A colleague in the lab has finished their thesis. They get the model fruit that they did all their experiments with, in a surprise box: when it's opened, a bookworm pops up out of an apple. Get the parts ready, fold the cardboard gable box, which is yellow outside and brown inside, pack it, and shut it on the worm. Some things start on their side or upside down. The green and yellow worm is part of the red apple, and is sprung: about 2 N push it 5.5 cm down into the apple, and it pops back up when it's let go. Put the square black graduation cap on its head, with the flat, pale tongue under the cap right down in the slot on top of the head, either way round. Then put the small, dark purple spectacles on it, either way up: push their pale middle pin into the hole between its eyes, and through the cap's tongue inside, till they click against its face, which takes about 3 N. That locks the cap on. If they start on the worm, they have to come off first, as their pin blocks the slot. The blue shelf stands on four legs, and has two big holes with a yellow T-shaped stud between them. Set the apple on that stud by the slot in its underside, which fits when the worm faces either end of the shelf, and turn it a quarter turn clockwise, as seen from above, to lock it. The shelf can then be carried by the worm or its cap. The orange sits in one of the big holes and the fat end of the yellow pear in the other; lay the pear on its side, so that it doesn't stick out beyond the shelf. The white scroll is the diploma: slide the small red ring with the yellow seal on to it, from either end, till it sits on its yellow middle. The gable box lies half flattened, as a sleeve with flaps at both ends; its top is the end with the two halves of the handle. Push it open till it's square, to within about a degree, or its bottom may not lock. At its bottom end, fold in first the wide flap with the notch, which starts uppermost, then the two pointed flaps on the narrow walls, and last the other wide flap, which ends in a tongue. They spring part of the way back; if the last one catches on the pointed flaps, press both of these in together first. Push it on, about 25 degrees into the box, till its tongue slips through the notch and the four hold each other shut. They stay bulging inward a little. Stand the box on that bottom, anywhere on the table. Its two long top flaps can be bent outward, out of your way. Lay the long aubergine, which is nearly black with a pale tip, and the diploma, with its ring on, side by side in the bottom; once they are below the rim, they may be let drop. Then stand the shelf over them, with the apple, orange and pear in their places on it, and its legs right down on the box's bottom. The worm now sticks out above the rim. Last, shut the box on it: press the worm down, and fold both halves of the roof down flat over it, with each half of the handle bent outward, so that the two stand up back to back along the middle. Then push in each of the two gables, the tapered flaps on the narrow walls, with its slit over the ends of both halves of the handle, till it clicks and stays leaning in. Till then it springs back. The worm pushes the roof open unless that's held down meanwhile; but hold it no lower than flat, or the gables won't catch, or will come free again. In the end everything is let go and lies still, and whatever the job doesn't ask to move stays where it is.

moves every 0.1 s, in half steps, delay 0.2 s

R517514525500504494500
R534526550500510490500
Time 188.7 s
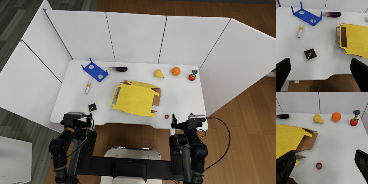C563 R564699315495547588600502505100 L419701318512557582599494490100

R560546587491518476500
R577554610486524467500
R584558624480524461500
R586558628478520461500
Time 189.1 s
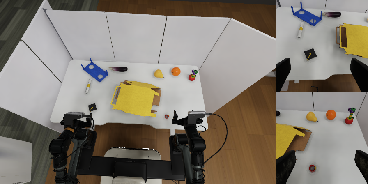C563 R571707326507552585600493497100 L419701318512557582599494490100

R586556630481514469500
R584556630483506475500
R582556630491498488500
R580550634498492498500
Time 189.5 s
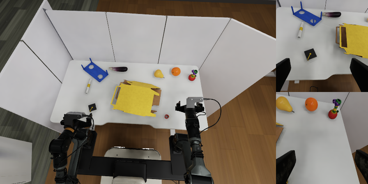C563 R588720348527563573596473488100 L419701318512557582599494490100

R576544631508486506495
R551528596508484510495
R547534596511478518500
R555544606515472525494
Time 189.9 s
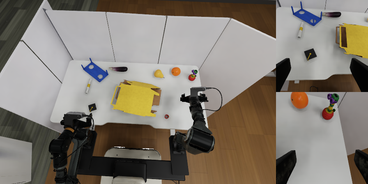C563 R599728364523564573596475491096 L419701318512557582599494490100

R570554623520466533495
R570554629528456537493
R568554629530448539495
R564550621533438530493
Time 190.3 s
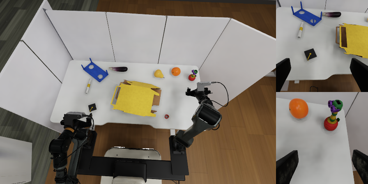C563 R610737383501559581599491505089 L419701318512557582599494490100

R561548613533432522495
R544538584529438511495
R529528559522448503500
R509514528512468501500
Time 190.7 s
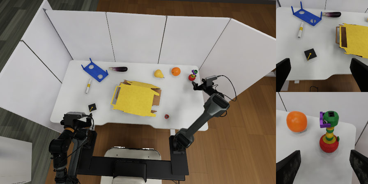C563 R623747403466542584593501537081 L419701318512557582599494490100

R500504510506484502500
R498500500502494502500
hold
hold
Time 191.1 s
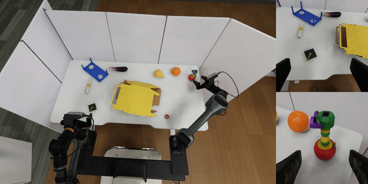C563 R624749407455537581587499549080 L419701318512557582599494490100

hold
hold
R489524525502502500500
R476548551502506500500
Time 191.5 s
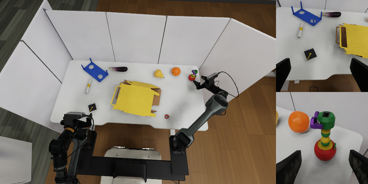C563 R624749407455537581587499549080 L419701318512557582599494490100

R471558561500506500500
R469554564500506500500
R478540553
R488530545502506498500
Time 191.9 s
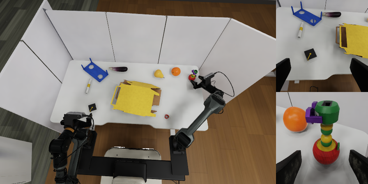C563 R619757414454537581587501549080 L419701318512557582599494490100

R497518528502506498500
R503508518502506498500
R504500510
R504498510
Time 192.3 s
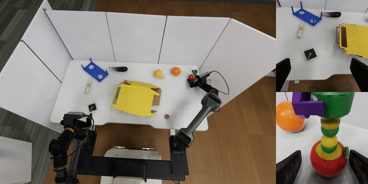C563 R617761418455536582588501548080 L419701318512557582599494490100

R504498508
R504498508
R504498506
R502498504
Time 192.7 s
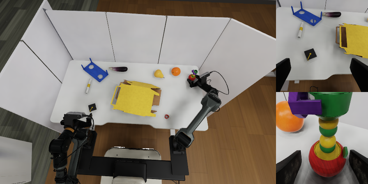C563 R618761418456536582588501547080 L419701318512557582599494490100

hold
hold
hold
hold
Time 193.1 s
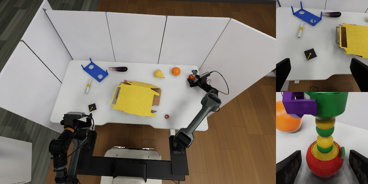C563 R618761419457536583589500546080 L419701318512557582599494490100

R500500500500498500467
R500498500500500500467
R500498500500500500481
R498502498500498500490
R498502498500498500490
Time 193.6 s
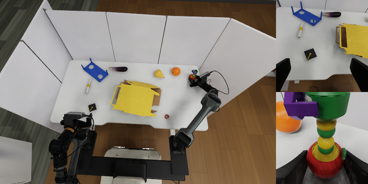C563 R619761419457536583589500546057 L419701318512557582599494490100

R498500500500500500490
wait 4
R498480498 L513504521500516500500
R498458498 L526510543500532502500
R456436494500494500490 L552518588500542506490
R417418490500488498490 L570522621500544510490
R369422486502480496490 L583524642505534514489
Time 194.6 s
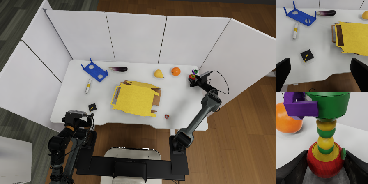C563 R617758418457537583589500546057 L423703323523558578597495475095

R341430486504476496490 L587522648509526516493
R331438484504476496490 L585520650514518509490
R331440482506478496490 L587518650516516505493
R335440482506478496490 L587516650520516497490
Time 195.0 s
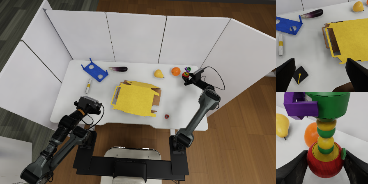C563 R593747415447538576582499557057 L436708346530561573591504459081

R337438484506480496490 L587516650522516491493
R335442484504480498490 L587508652525518479490
R333446482504480498490 L589506654527520471493
R331454482504478498490 L580504626520522467493
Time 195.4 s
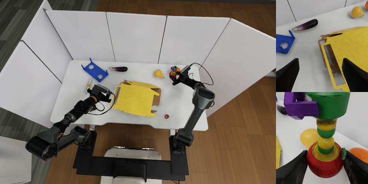C563 R564739412438538568573496568057 L450714370536555575588507453068

R331462482504478498490 L571498601519522469500
R331472482504478498490 L541492560513512479500
R329480482504480498490 L519490531507506488500
R329488480504480498490 L507490514504502494500
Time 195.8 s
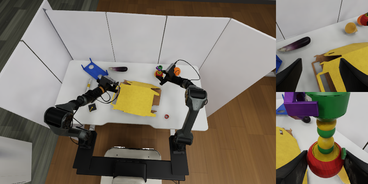C563 R535734409429539559562494578057 L461717387552543574582499443061

R329492482504480498490 L502490508
R329492486506480498490 L502492508
R327496488504480498490 L502492508
R327500488502480498490 L500494506
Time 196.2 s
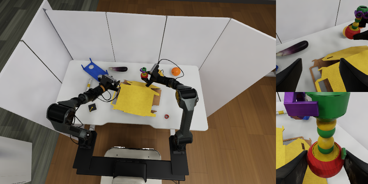C563 R506733405423540550551491586057 L461717388553541574582498443061

R327500488500480500490 L500496504
R357500489500484500490
R387502489500486498490
R440502497500492498490
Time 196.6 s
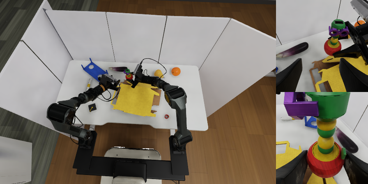C563 R477734402418540540539489591057 L461716389553540575582498443061

R476498505
R498496510
R502496510
R502494510
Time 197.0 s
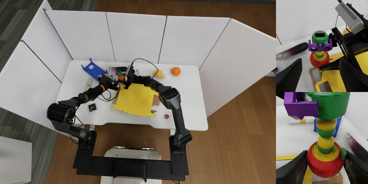C563 R469735400416541536535489593057 L462716389553540575582498443061

R502496510
R502496508
R504498506
R502498504
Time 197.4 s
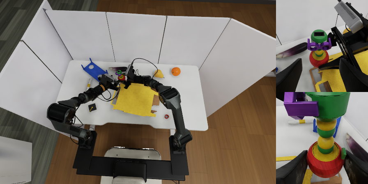C563 R469734401416541537535489593057 L462716389553540575582498443061

hold
hold
hold
hold
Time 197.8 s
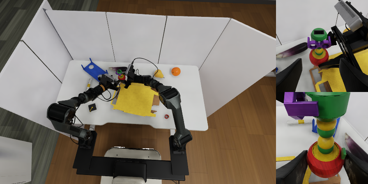C563 R470734402416541537536489593057 L462716389553540575582498443061

L507492516502498500500
L516484533502496498500
L518484537
L518492533
L515500525
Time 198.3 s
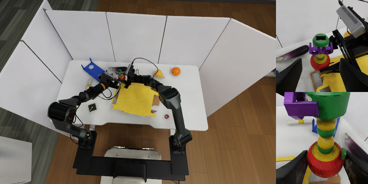C563 R470734402416541537536489593057 L463713393553538576583497444061

L517504523
L511504514
L506506506
L502506500
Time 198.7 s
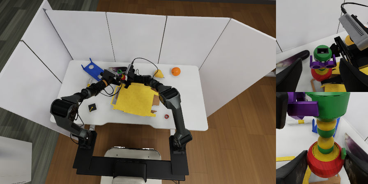C563 R470734402416541537536489593058 L465713397553538576583498444061

L502506498
L502504498
L502504498
L500504498
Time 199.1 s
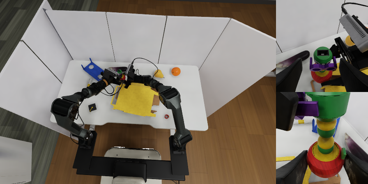C563 R470734402416541537536489593058 L466713398552538576583498444061

hold
hold
hold
hold
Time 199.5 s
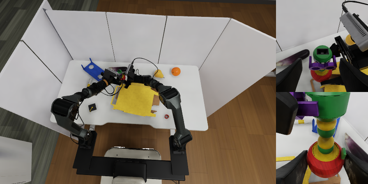C563 R470734402416541537536489593058 L466713397552539576583498444061

L502498498
L504498496
L504498496500500500472
L502498496502500500472
L500498498502500502485
L498498498502500502491
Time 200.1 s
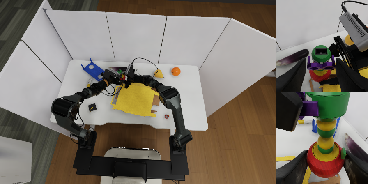C563 R470734402416541537536489593058 L466713397552539576583497445043

L498500496500500500491
L500500496500500500491
L493500488
L489502480
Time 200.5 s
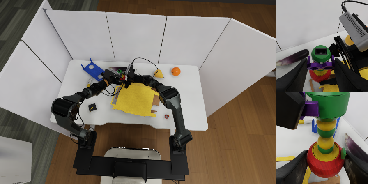C563 R470734402417541537536489593058 L466713397552539576583497445043

L485504477
R504500502 L485504475
R504500502 L481504471
L481502469
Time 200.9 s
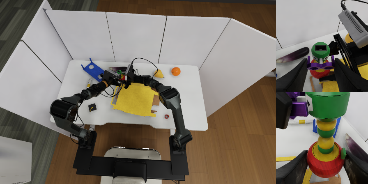C563 R469734401416541537535489593058 L465714394551540576584497445043

L482502469
L483500475
L485500481
L487500485
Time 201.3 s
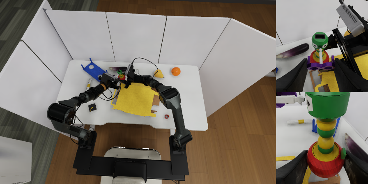C563 R470734402416541537535489593058 L462715389551540576584497445043

L489500484
L489500484
L489500484
L493498488
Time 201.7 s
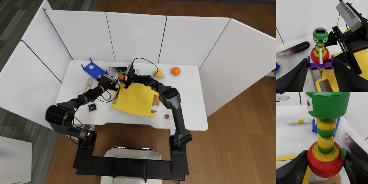C563 R470734401417541537536489593058 L460715386551540576584497445043

L496498492
L498496496
L500498498
hold
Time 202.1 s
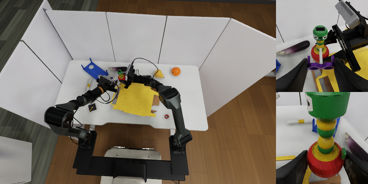C563 R470734401417541537536489593058 L459715385551540576583498445043

hold
L480526503494500504490
L462552508488498509490
L437592513481496513490
L423622516473494517490
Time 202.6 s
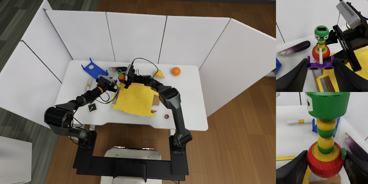C563 R470734401417541537536489593058 L456717386551541576584498445043

L413636516469492519490
L411638516469494519490
L411636518471494521490
L411630522473496521490
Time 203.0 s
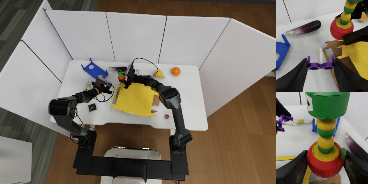C563 R470734401417541537536489593058 L442738388542558570587497450043

L431610521481498517490
L451594516487498513490
L474576509494500508490
L488560509
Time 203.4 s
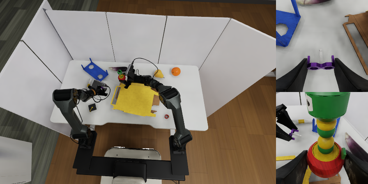C563 R470734401417541537536489593058 L431757390535570562588498452043

L494538510
L494524510
L494512510
L494508510
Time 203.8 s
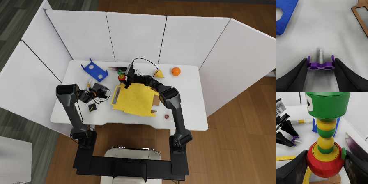C563 R470734401417541537536489593058 L430764389535571561587499451043

L496504510500498500517
L496504508500498500517
L496504506500498500512
L496506504
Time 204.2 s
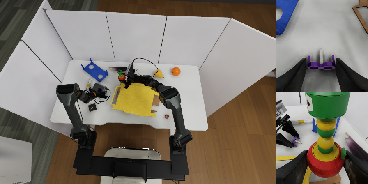C563 R470734401417541537536489593058 L430765390535571562587499451058

L496504504
L498502504
hold
hold
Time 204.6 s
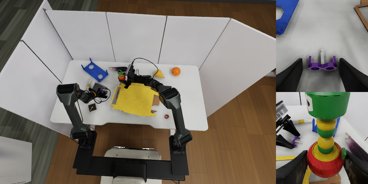C563 R470734401417541537536489593058 L429765391534571562588499452059

hold
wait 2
L493484488
L489468477
L480450455496496506500
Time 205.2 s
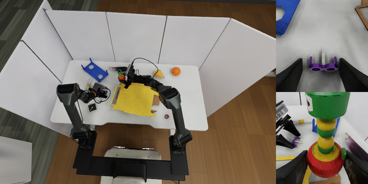C563 R470734401417541537536489593058 L428764391534570563588499453059

L475444433489492513500
L470456419477480521505
L468470411467470528505
L469480405459462526506
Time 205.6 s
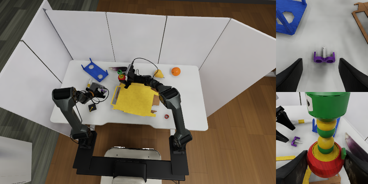C563 R470734401417541537536489593058 L425755385527573562590503457062

L467482403455454522500
L465484404451446512506
L465482402448442506500
L472480409448442496505
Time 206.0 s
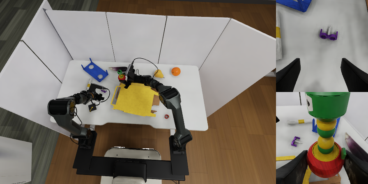C563 R470734401417541537536489593058 L419751371503587548597509477069

L478478417447442488500
L480478425449444484500
L483478429451444480500
L485482441459452482500
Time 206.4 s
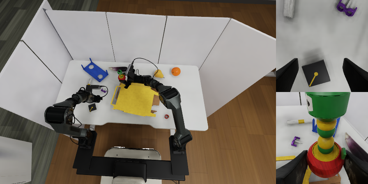C563 R470734401417541537536489593058 L415747358495598518599503512074

L492484450465462484500
L496492468478478491500
L499496480488488495500
L499500486492494498500
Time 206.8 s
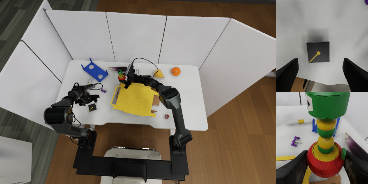C563 R470734401417541537536489593058 L413744352500600503595499530074

L500500490494496500500
L500500492
L500502490
L500502492
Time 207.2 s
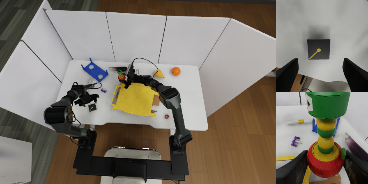C563 R470734401417541537536489593058 L413744352501600502595498532074

L500500494
L498500496
hold
hold
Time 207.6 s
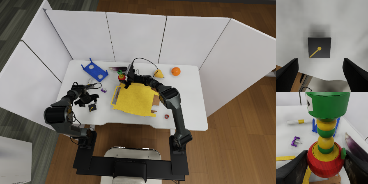C563 R470734401417541537536489593058 L413744351501600500594499533074

hold
L498536500
L496574500
L496586500
L496578502
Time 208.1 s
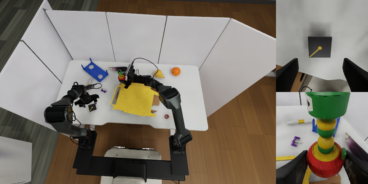C563 R470734401417541537536489593058 L413749350501600498594499533074

L496560502
L496552502
L496534500
L496518498
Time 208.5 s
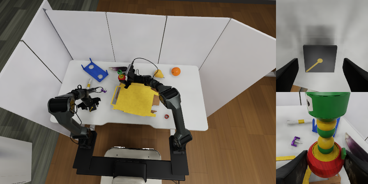C563 R470734401417541537536489593058 L413760350501600499594499533074

L498508498
L498504496
L498504496
L498504496
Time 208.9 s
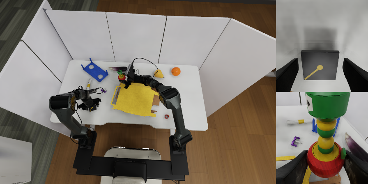C563 R470734401417541537536489593058 L413762351501600499594499533074

L498504496
hold
hold
hold
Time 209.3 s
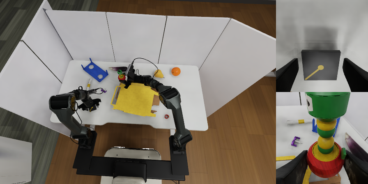C563 R470734401417541537536489593058 L413762350501600500594499533074

hold
L500500500500500500474
L500500500500500500474
L500500500500500500486
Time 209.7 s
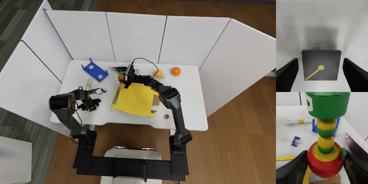C563 R470734401417541537536489593058 L413762350501600500594499533062

L500500500500500500495
L500500500500500500495
L500500500500500500495
L500500500500500500505
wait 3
R507500470504496494490 L500480500
R513498441507492488490 L500460500
R521494401515486479490 L512434501504514500500
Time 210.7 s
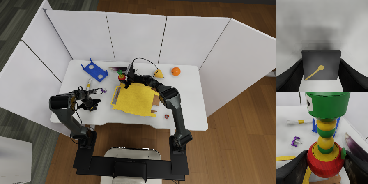C563 R470734401417541537536489593058 L413762350501600500594499533053

R522488373521480475490 L526418505506530502500
R523486355523478471490 L543418510512552503500
R525486353523476471490 L557422509514568505500
R520490377521480475490 L562426509518576507500
